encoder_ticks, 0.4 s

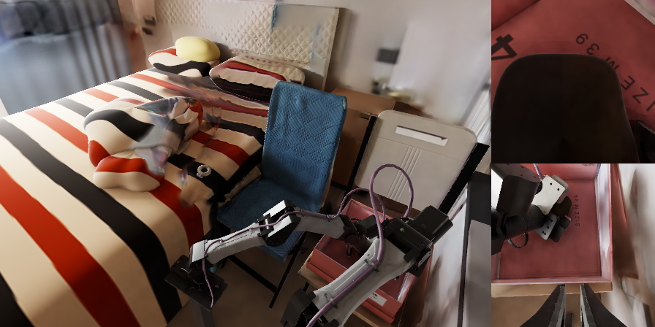R joints -27 58 74 -71 -10 -14, 224 -310 301, 59 -10 -80, -17 -98 -1, 10. L joints -51 156 134 -28 -1 -1, 417 -288 30, 41 -49 -77, -77 -64 0, 88. Camera -329 -175 911, 68 42 -60, 52 -85 0
1740,2706,2892,1240,1931,1894,10,1464,3822,3571,1724,2038,2038,88

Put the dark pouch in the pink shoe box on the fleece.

1740,2706,2892,1240,1931,1894,9,1462,3724,3525,1659,2035,2033,90
